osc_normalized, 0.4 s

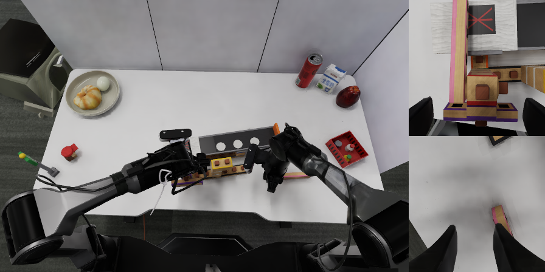R 224 -189 100, -7 -6 -100, 96 -27 -5, 29. L 219 76 177, 26 4 -96, 15 -99 0, 77. Camera 2 0 859, 42 3 -91, 4 -100 -1

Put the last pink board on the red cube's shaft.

[0.072, -0.213, -0.097, -0.397, -0.021, 0.216, 0.27, 0.003, -0.002, -0.001, 0.001, -0.008, 0.004, -0.55]
